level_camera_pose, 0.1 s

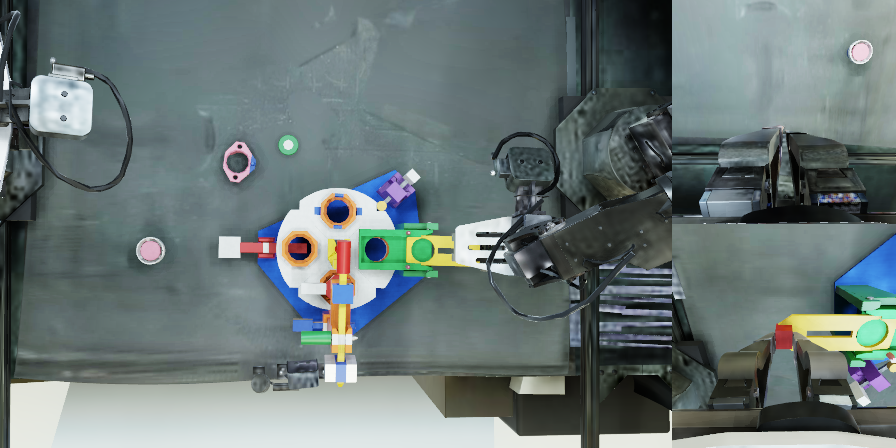R 249 746 -12, 2 100 1, -100 2 3, 16. L -289 611 114, 8 100 0, 1 0 -100, 0. Camera 852, 6 100 3, 100 -6 0
R562686247502600501400502503016 L428653279508600500501500400000

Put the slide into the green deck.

R559686247502600501400501503000
